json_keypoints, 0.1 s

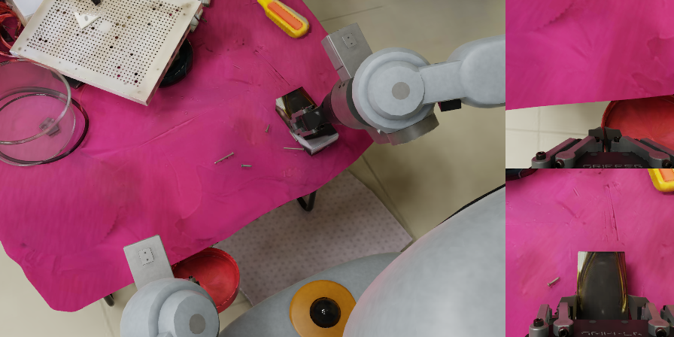R 466 -126 25, 51 3 -86, 6 -100 0, 51. L 328 181 -40, 43 -7 -90, -10 -99 3, 3. Camera 11 204 850, 44 -22 -87, -46 -89 0
{"right": {"points": [404.6, -129.7, 128.3, 463.3, -90.4, 25.0, 467.8, -161.2, 25.0]}, "left": {"points": [275.9, 189.2, 67.6, 326.4, 169.4, -40.1, 328.7, 192.7, -40.7]}}

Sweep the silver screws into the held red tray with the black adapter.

{"right": {"points": [400.9, -93.7, 127.7, 460.4, -74.8, 24.2, 462.2, -103.5, 24.0]}, "left": {"points": [275.3, 191.8, 62.5, 327.1, 173.7, -44.6, 329.2, 193.6, -45.1]}}
